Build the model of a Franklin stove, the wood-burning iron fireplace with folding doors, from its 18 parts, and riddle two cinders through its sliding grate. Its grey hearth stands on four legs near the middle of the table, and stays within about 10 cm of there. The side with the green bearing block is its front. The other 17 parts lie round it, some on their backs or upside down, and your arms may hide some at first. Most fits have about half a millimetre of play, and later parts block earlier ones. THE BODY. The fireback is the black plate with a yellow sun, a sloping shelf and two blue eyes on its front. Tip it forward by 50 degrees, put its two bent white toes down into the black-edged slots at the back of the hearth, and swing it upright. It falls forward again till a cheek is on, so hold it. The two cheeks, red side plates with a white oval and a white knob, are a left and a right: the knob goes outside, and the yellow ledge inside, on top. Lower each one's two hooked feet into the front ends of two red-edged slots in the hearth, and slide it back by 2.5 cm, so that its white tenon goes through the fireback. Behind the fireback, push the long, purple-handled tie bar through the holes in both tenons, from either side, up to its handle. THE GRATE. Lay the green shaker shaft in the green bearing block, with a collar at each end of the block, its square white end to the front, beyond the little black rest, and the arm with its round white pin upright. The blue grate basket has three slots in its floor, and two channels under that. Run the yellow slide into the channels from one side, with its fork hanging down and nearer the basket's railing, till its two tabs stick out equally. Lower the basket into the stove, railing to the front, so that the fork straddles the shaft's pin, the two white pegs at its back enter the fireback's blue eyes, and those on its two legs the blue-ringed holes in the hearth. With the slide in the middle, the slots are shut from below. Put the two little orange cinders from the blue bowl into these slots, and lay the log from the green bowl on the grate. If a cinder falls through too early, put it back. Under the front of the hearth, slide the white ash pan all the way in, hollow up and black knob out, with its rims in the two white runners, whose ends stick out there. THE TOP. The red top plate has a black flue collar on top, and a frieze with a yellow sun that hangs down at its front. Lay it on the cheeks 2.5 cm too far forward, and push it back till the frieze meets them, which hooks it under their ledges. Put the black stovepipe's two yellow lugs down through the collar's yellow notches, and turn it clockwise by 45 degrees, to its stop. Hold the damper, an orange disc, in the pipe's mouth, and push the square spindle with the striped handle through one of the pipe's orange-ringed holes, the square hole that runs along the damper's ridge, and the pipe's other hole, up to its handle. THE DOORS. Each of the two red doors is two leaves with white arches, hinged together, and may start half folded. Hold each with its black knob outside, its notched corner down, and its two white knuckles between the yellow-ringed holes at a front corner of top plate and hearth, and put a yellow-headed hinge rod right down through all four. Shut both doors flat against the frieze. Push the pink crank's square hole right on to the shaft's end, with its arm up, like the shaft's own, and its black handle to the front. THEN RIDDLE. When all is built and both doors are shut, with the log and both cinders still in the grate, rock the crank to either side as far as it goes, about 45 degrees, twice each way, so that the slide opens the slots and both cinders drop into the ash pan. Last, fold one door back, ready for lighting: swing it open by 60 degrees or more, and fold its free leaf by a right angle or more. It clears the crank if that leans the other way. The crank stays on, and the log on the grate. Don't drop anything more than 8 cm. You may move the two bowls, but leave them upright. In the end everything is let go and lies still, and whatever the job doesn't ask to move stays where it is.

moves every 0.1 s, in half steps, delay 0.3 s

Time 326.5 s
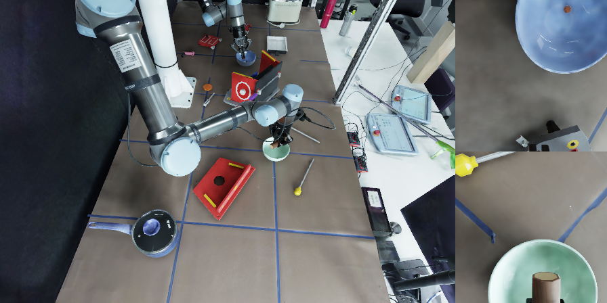C555 R559732426499600500560500420026 L524722579522591465597485521008

L498486448498488496493
L498486448498486496493
L498486448498486496493
L498486448498486494493
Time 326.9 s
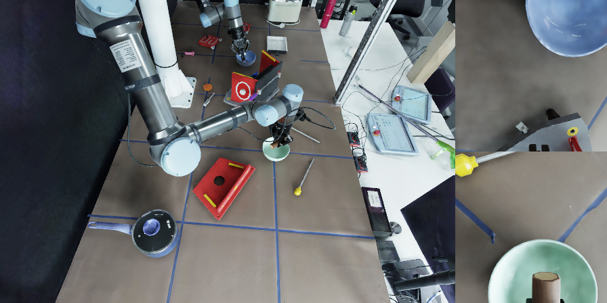C555 R559732426499600500560500420026 L523720573526590464595483526008

L498486450498488494493
L502488450498488496493
L504488450500488498493
L506488449500486500493
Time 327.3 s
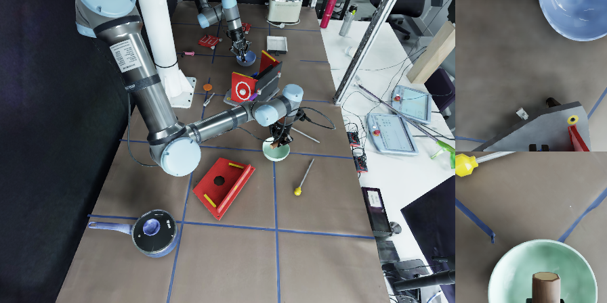C555 R559732426499600500560500420026 L523719567530589465593481531008

L508490451502486502493
L508490451502486502493
L508490453502486502493
L510490453502486504493
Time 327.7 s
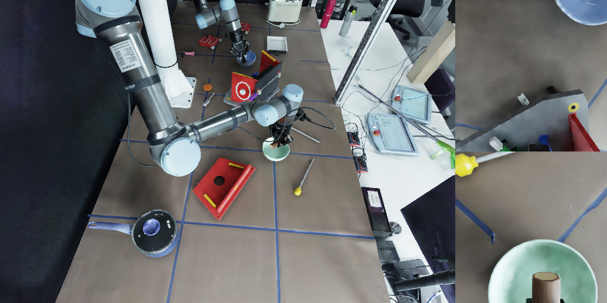C555 R559732426499600500560500420026 L524717562533588466591480536008

L514490453502486506493
L516492455505486508493
L518492454505486508493
L522490456505484510493
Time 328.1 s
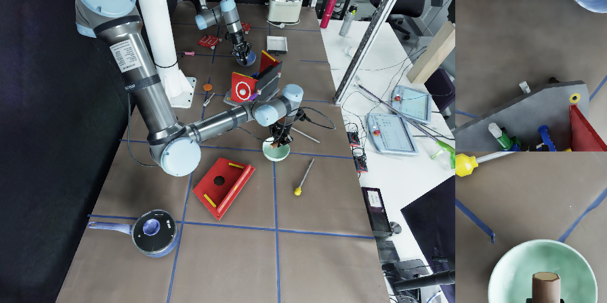C555 R559732426499600500560500420026 L525715556534589469589481541008

L520490456505484510493
L525492458503484510493
L527492458503484510493
L529494459501484512493
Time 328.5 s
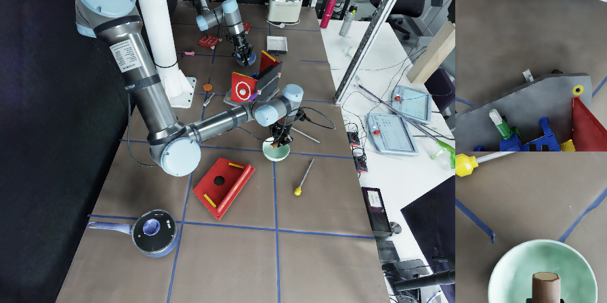C555 R559732426499600500560500420026 L527714551533591473587483546008

L529494459501484512493
L531496459501484512493
L529496459501484512493
L531496461501484512493
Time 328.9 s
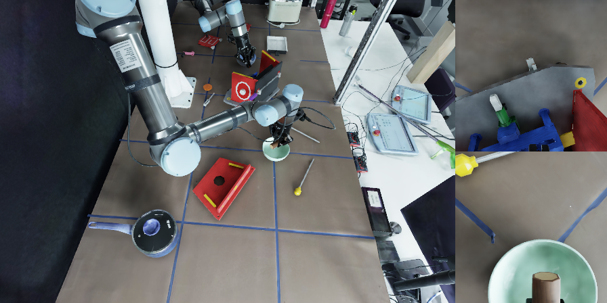C555 R559732426499600500560500420026 L530713546530592476584486552008

L533498463501484512493
L535498463501484512493
L535500465501484512493
L537500465499484512493
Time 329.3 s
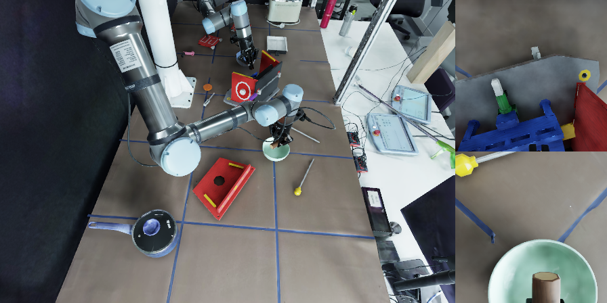C555 R559732426499600500560500420026 L534713541527594478581490557008

L535500465499482512493
L535502467499482512493
L534504469499482510493
L532504471499484508493
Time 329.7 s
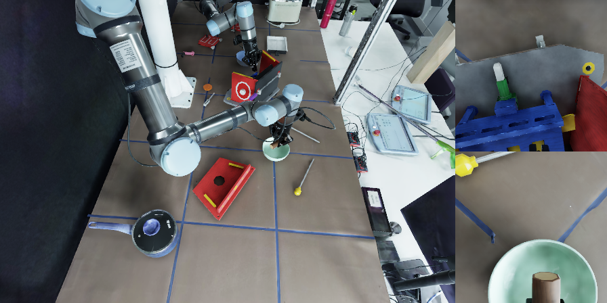C555 R559732426499600500560500420026 L538713537524595480578494562008

L530506473499484508493
L528506476499486506493
L524504478499488506493
L520506480498488504493
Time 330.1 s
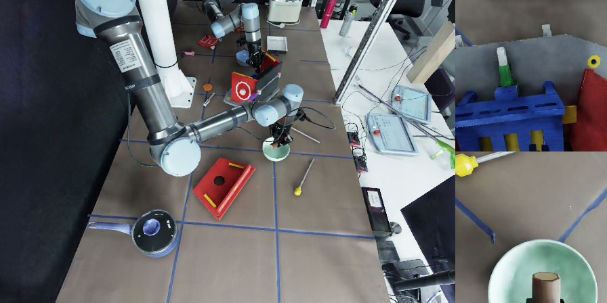C555 R559732426499600500560500420026 L542713534521596481573497568008

L519508484500488504493
L515510485500488502493
L513512487500488502493
L511510489500490502493
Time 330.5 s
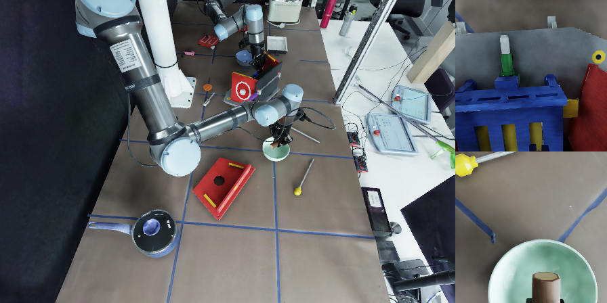C555 R559732426499600500560500420026 L545714532519596482570499572008

L507510491498494500493
L505510494
L504510496
L502512496
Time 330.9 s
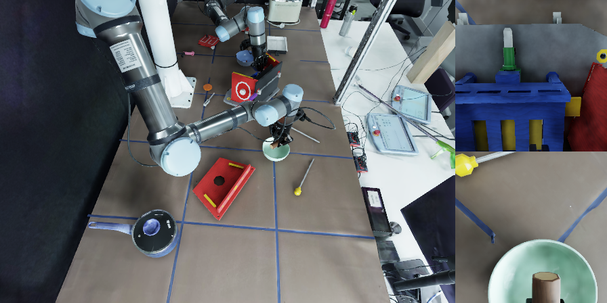C555 R559732426499600500560500420026 L546716531519597483566500575008

L500512498
L500514500
L498514500
L498514498
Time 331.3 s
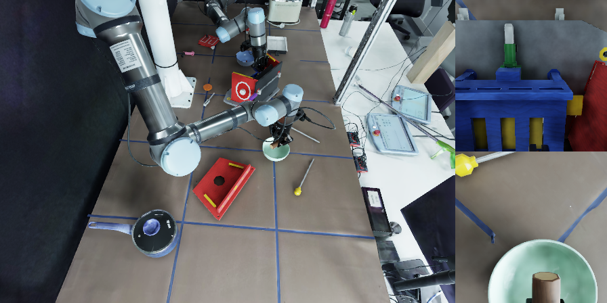C555 R559732426499600500560500420026 L547716530520597483566500576008

L498514498
L498514498
L498512498
L496512498
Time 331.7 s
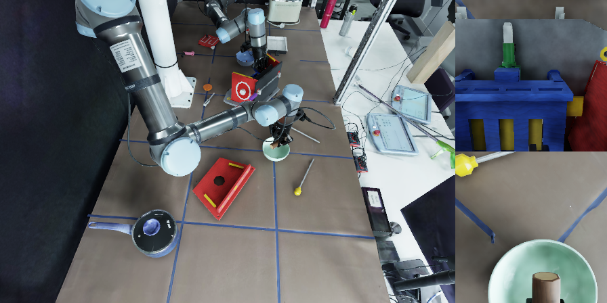C555 R559732426499600500560500420026 L547717530520596482565500576008

L496512500
L496514500
L496514500
L498514498
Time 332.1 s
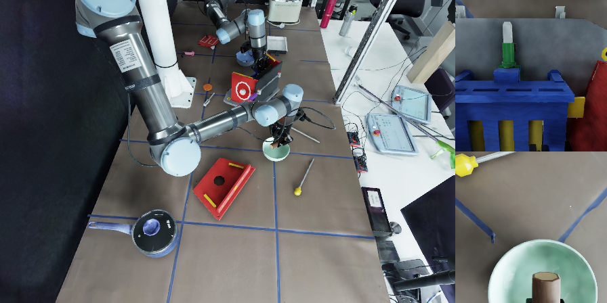C555 R559732426499600500560500420026 L547718530520596482565500576008

L498510498
L498508498
L498506498
L498506498
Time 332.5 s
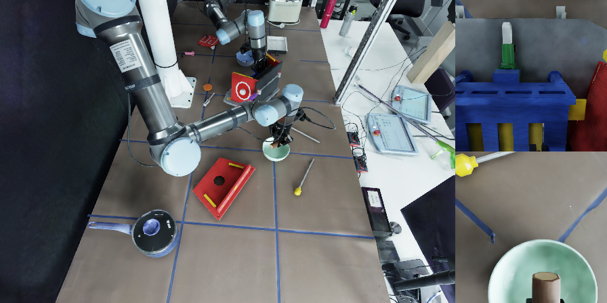C555 R559732426499600500560500420026 L547719530520596482565500576008

L498504498
L498502498
hold
hold
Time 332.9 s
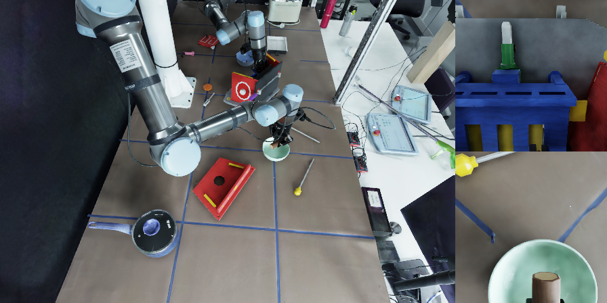C555 R559732426499600500560500420026 L547720530520597483565500576008

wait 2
L500502500
L500504498
L500508498
L500508498
L500508498
L500508500
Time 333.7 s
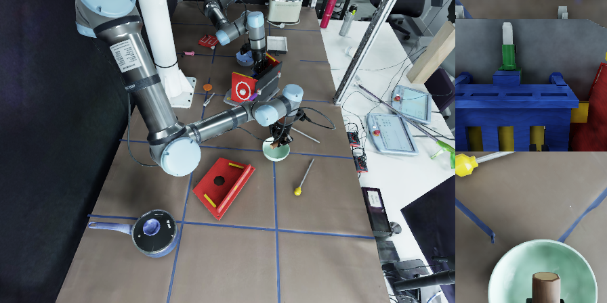C555 R559732426499600500560500420026 L547721530520597483565500576008

L500508500
L500508500
L500510500
L500510500
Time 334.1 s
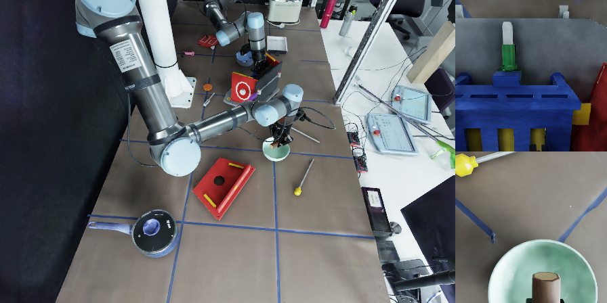C555 R559732426499600500560500420026 L547722530520597483565500576008

L500508502
L500508502
L500508502
L500510502
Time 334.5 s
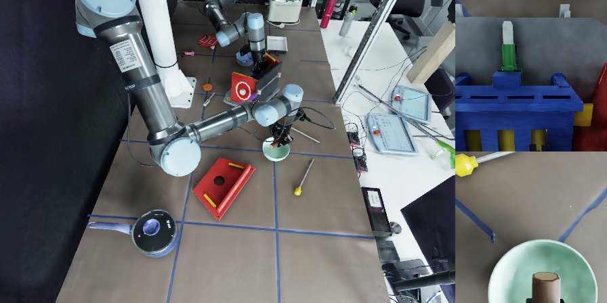C555 R559732426499600500560500420026 L547722529520596482565500576008

L500510502
L500510502
L500510502
L500508504
